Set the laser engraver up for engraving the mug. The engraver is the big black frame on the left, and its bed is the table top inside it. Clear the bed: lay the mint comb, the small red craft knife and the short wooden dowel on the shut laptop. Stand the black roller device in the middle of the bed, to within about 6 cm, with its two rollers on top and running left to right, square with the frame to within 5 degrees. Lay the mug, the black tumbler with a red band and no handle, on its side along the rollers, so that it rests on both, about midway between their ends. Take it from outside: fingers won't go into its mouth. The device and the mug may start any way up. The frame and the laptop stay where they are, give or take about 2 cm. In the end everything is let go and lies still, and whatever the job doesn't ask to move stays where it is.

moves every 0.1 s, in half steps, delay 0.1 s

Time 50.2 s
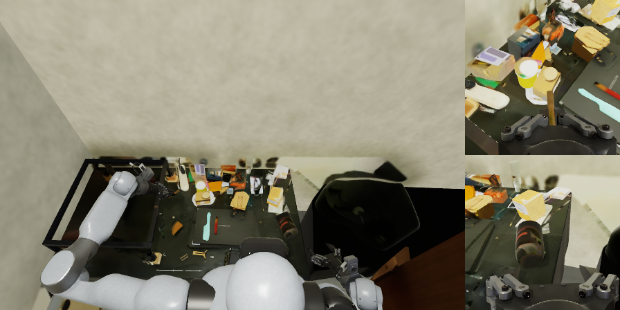C550 R595777349478560577597503525090e591731205 L434765407550582526554493416009e377696298

L629548460498530500491
L620554457498530502491
L620556455498530502491e522546538
L620558455500530500491e526550537
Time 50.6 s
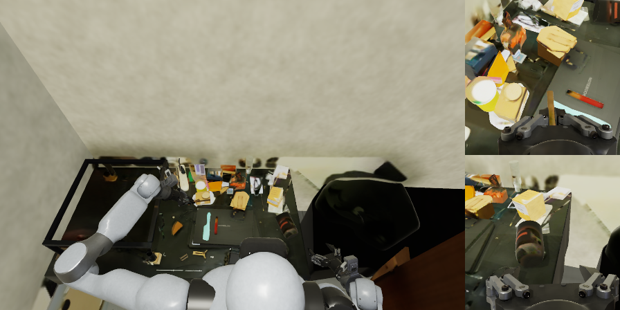C550 R595777349478560577597503525090e591731205 L458775400553584515536494407009e380703306

L619558451500530498491
L614562452502530498491
L613566450502530498491
L605576449502530500491
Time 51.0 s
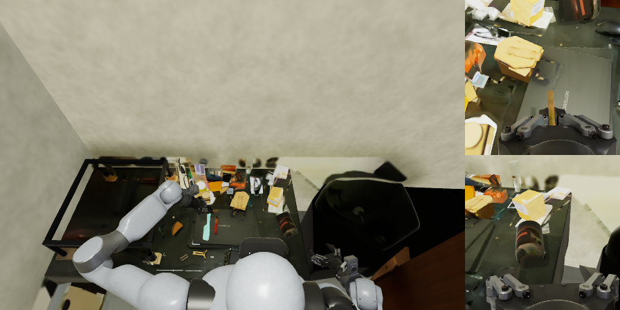C550 R595777349478560577597503525090e591731205 L481787392556583505516496401009e386712313

L603580449504530500491
L572576458502522500491
L543570471502516500491
L513554489500506502491
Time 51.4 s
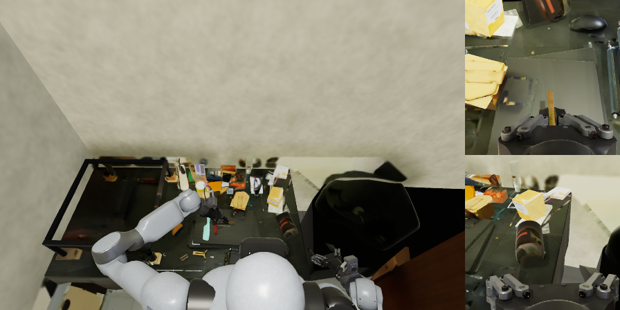C550 R595777349478560577597503525090e591731205 L497800385557582499499499400009e393719319

L503542492
L498526498
L500518496
L500510496500500500521
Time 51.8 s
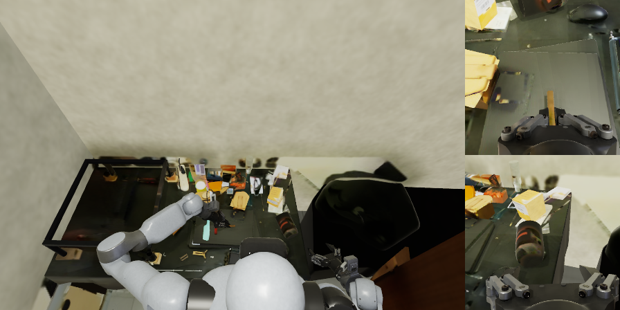C550 R595777349478560577597503525090e591731205 L497806384556583498499499400009e394722320

L500506496500502500521
L500504496500502500518
L500504496500500500505
L500504498
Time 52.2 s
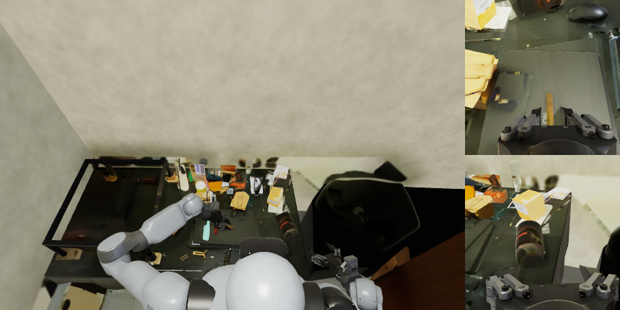C550 R595777349478560577597503525090e591731205 L497806384556583499499499400028e394722320

L500504496
hold
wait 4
R473512515500490500500 L500478500
R445522530502478498500 L500456500
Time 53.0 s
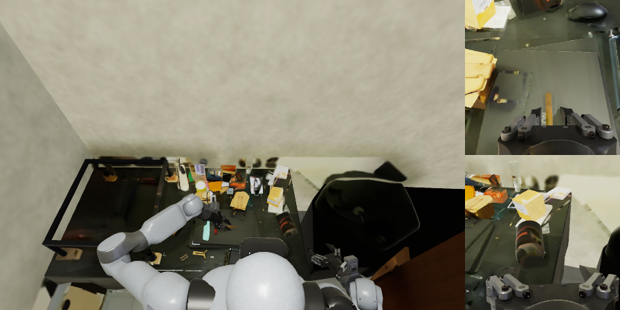C550 R593778350477560577596503527090e594731207 L497806383556583498499498400028e394721320

R410532546502466498500 L498426496485496494540
R391540554498460498500e611520581 L493412489471490489540
R379538553498456496500e624518604 L485420492466486487540
R378538547495454492500 L485430488464484488530
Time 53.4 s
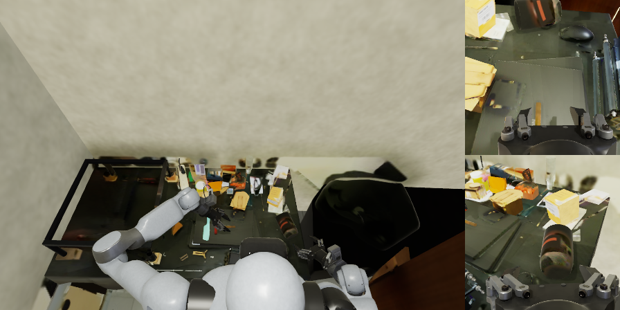C550 R573785360459561568586500552090e610736221 L496791379562577486503480402070e392718320

R381530535495454492500 L482438486463484488519
R388520526495454492500 L484436486462484486509
R406512508495460490500 L484438486462482486500
R421504498495466490500e555490603 L484440484462482486500
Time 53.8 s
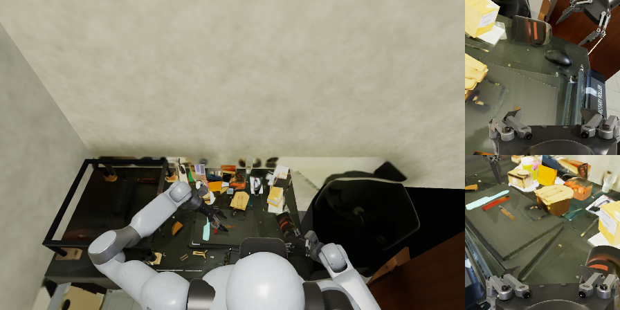C550 R551789365444566550565498576090e627739244 L493778375571565473511452413089e390714319

R434498485495470492500e549480585 L484442482460484486500e485472494
R449496477495472492500 L484444480460484486500e480448500
R456496466495474492500 L482446482463482490500
R462492464497476494500 L480448482463482490500
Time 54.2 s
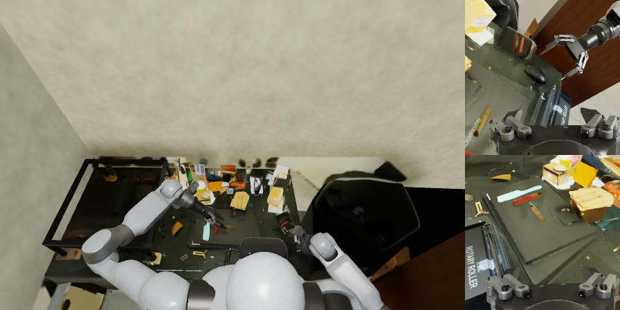C550 R540789360439571536549498587090e634736259 L491766371582547467514428432089e387706318

R465492457497478494500 L482448480461484490500
R469494455495480494500e528468535 L482448480461484490500e489412507
R473494451495480494500e528464535 L484458484469486493500
R479498450497480492500 L486466485475488495500
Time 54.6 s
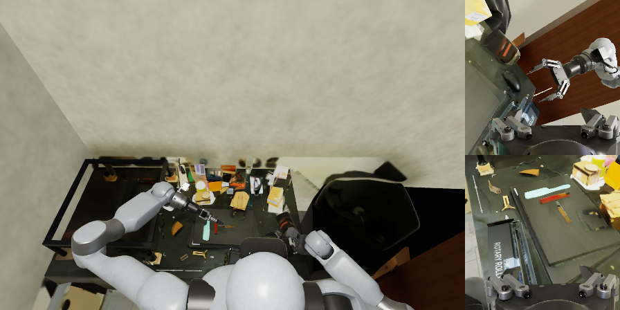C550 R534787352437574525536499593090e639731266 L488755367589531466513412455089e384692319

R476498448495480492500 L493474489479492496500
R476498448495480492500 L493482493486496498500e503458508
R486502459497484490500e533438561 L497486494492498499500
R488504467497486490500 L500492496
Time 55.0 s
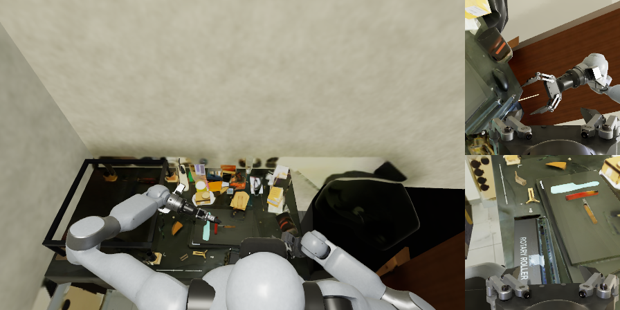C550 R530787342439578515524500597090e644723275 L487751365591525467513407466089e384685319

R496506478497488490500 L500494498
R496506484499492492500 Le510472515
R499506490499494494500 Le512466521
R499502492
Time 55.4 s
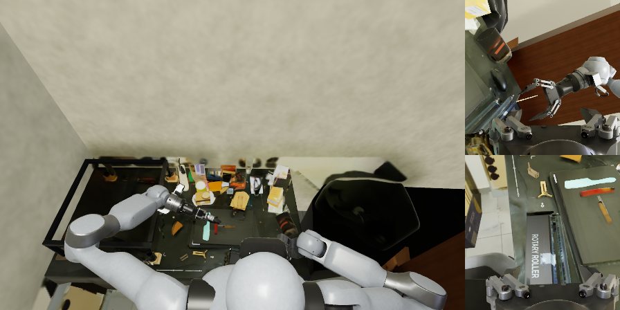C550 R529788339442581510517500598090e647714285 L487751365591525468513407466089e385682320

hold
L502494504
L502496504
L500498502
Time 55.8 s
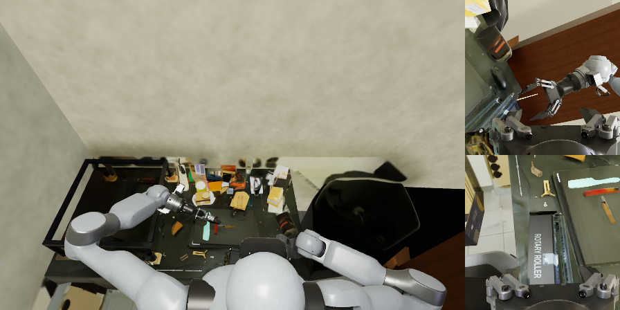C550 R529788339442581510517500599090e647713286 L487751365591524467513407466089e385681321

hold
hold
hold
hold
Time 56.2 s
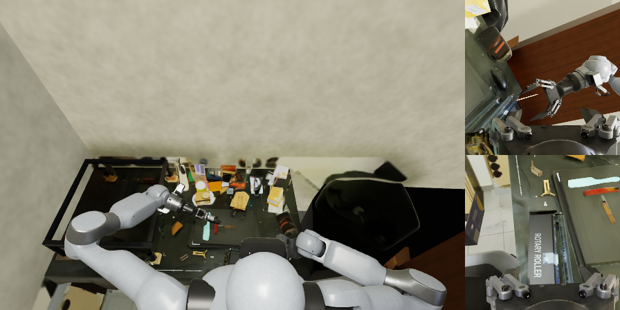C550 R529788339442581509517501599090e647713287 L487751365591525467513407466089e385680321

R492508501
R484516504
R476522505
R477522507
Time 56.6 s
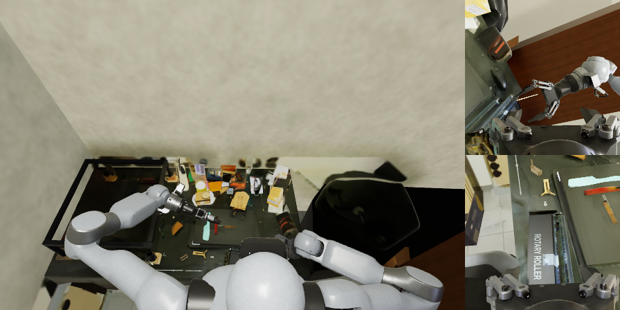C550 R527791339442581510517501599090e646713290 L487751365591525467513407466089e385680321

R480518504e492502535
R488510503e497496524
R490508503
R486508503
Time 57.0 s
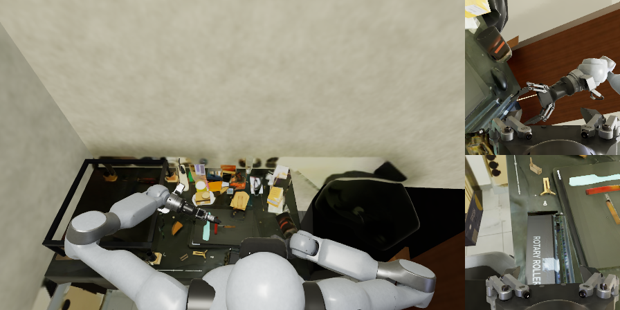C550 R524794340443581509517501599090e645714295 L487751365591525467513407466089e385680321

R486508503
R490508503
R490510501e496496521
R490510501e497492524
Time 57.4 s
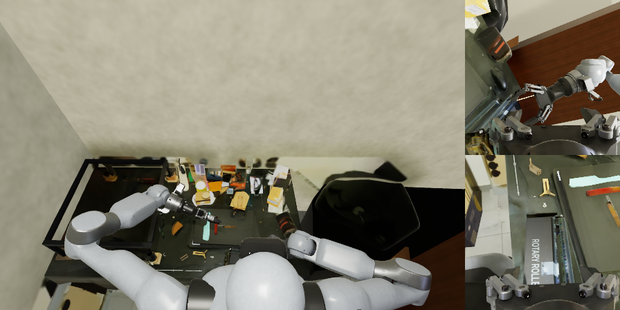C550 R522796340443581509517501598090e644715297 L487751365591525467513407466089e385680321

R492504503
R494502503
R492500501
R494500501
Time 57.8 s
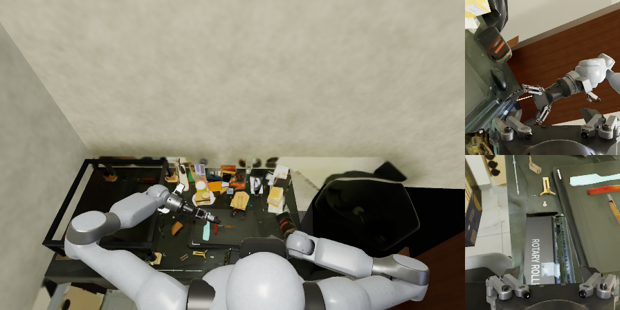C550 R521797340443581509517501599090e644714299 L487751365591525467513407466089e385680321

Re499492510
Re499492510
hold
hold
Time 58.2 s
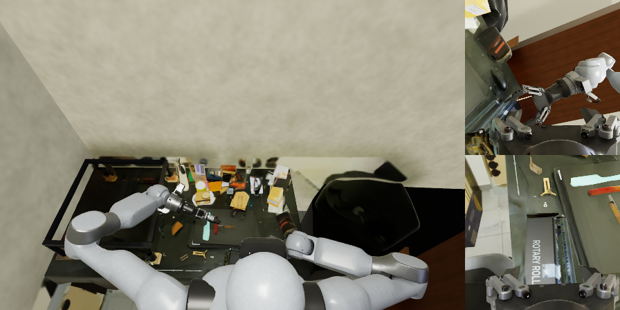C550 R521797340443581509517501599090e644714300 L487751365591525467513407466089e385680321

hold
hold
hold
R496504502
R494508503
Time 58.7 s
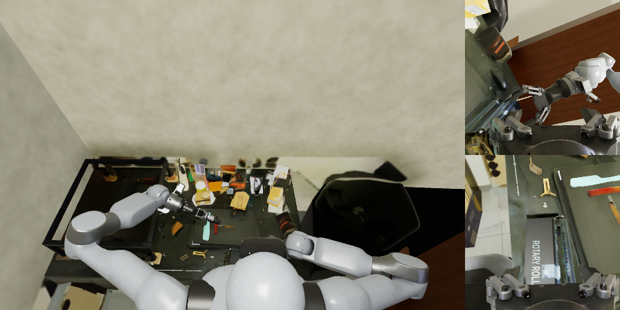C550 R521797341442581509517501599090e644714300 L487751365591525467513407466089e385680321

R490508501
R492508501
R494510499e496492523
R494514499e495488525
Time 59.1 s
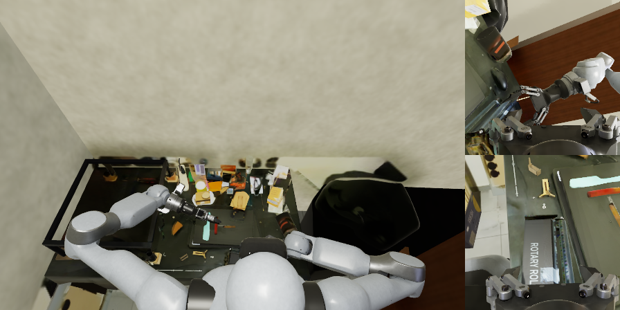C550 R519798341442581510517501598090e643715302 L487751365591525467513407466089e385680321

R494512501
R492510501
R492510501
R492510499
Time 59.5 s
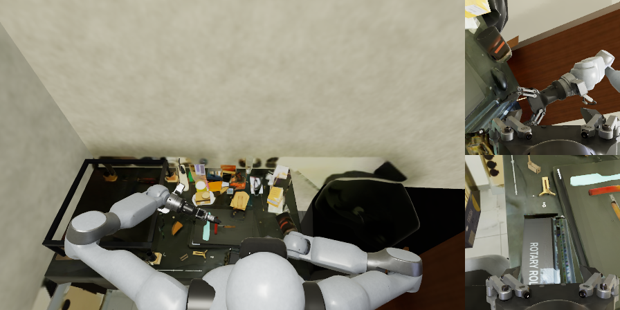C550 R518800342442581510517500599090e642714306 L487751365591525467513407466089e385680321

R494508499e496488523
R494508499e495484527
R494510503
R494512499
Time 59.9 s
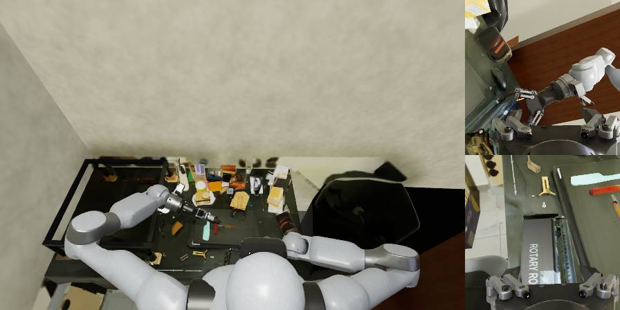C550 R517802341442581510517501599090e641713309 L487751365591525467513407466089e385680321

R492510501
R492512499e492494521
R492512499e491490525
R496508500
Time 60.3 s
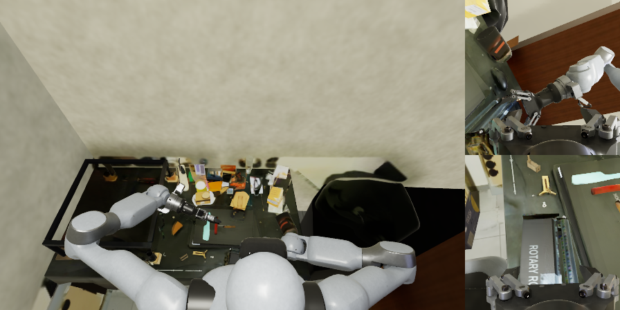C550 R516804342442581509517501599090e640713311 L487751365591525467513407466089e385680321

hold
hold
hold
hold
R498500500500500500465
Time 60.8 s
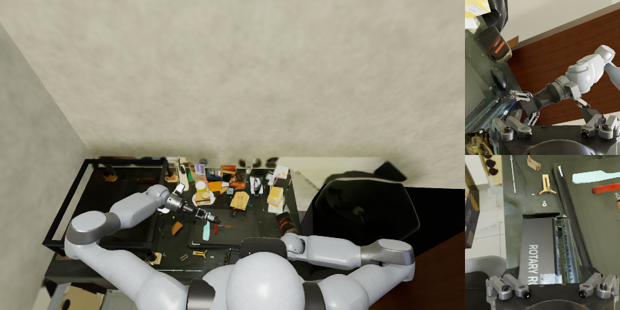C550 R515805342442581509517501599090e639713313 L487751365591525467513407466089e385680321

R500500500500500500465
R500484500500500500474
R500470502502500500477e503472510
R496446500502500500477e507462511
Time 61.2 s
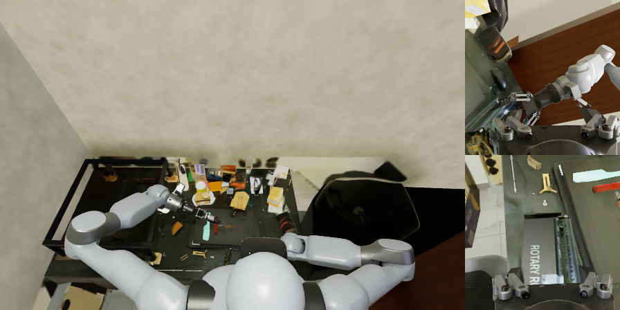C550 R517804342444582509518501598079e639711313 L487751365591525467513407466089e385680321

R490428499502498502476
R488448497
R488472503
R492486501
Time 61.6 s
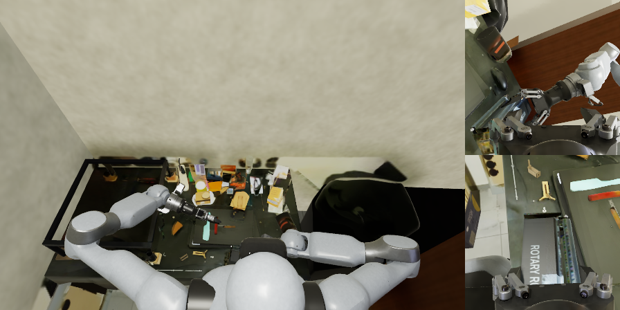C550 R516796342444582509518501598079e640707314 L487751365591525467513407466089e385680321

R492488501
R492488501
R490488501
R492488501
R494492501
R496496498
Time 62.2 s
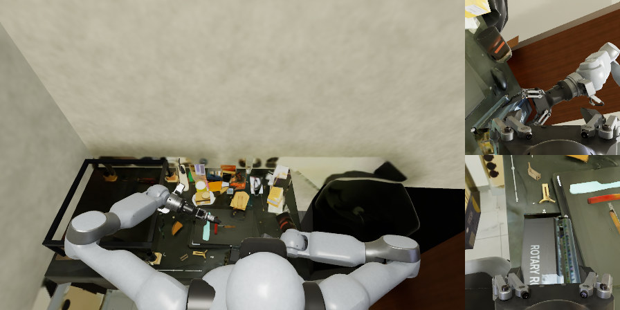C550 R516795342443582510517500598079e640707314 L487751365591525467513407466089e385680321

hold
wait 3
R494482505504488504490 L494498497502498498500
R491466509509478507490 L485496496503498494500
R488454523515468504490 L477496492503498494500
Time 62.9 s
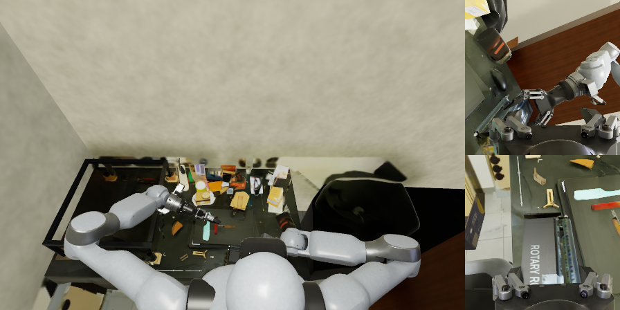C550 R513790342439579507508498600079e640704316 L486750365592523468511407465089e385680320

R489452529516460502490e490452535 L477502492504498496500e497486492
R483446534518456502490e483450546 L479500492504498496500e500482496
R488448536520456498490 L483500494504498496500
R489448533519456494490 L492498501500498500500
